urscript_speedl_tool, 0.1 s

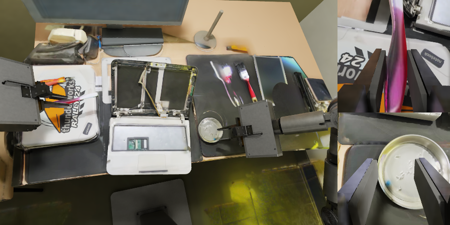R 277 574 133, -58 82 2, -11 -11 99, 26. L -195 518 192, 62 76 21, 31 1 -95, 15. Camera 652, 16 93 32, 98 -17 0

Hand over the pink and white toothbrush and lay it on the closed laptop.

speedl(in_tool([0.000, 0.000, 0.000, 0.00, 0.00, 0.00]), a=5) # right
rq_move(172) # right
speedl(in_tool([-0.167, -0.126, -0.054, 0.04, -0.03, -0.04]), a=5) # left
rq_move(255) # left
